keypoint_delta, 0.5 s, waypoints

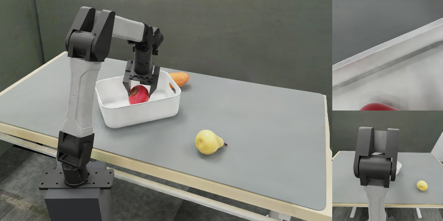R -102 615 1021, -12 94 33, 99 15 -6, 66. Camera 666, 0 56 83, 100 1 0

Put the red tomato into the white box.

R501501501539506499459493505
